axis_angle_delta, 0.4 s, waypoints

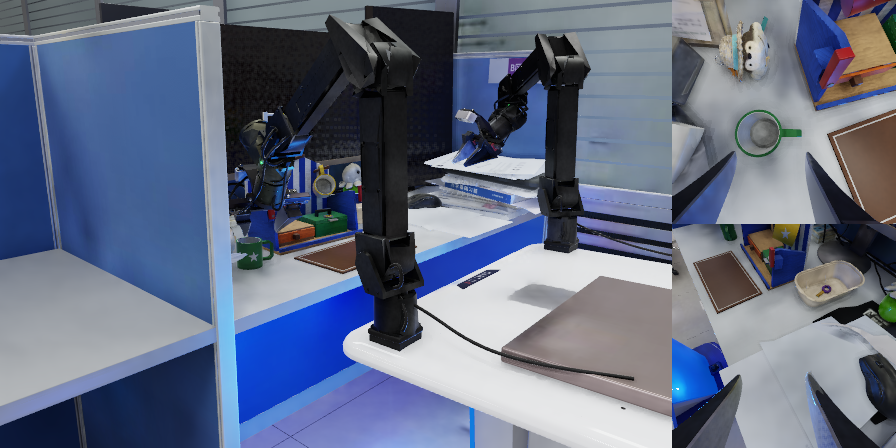R 286 -360 166, 43 65 -62, 84 -54 1, 56. L 389 223 81, 54 -21 -82, -36 -93 0, 61. Camera -442 910 365, 65 -71 -25, -74 -68 0

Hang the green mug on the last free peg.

right position: 0.0 0.0 0.0; rotation: 0.09 0.96 -0.26 0.1; gripper: 5.6
left position: 0.0 0.1 0.0; rotation: 0.95 0.17 0.27 0.3; gripper: 6.4
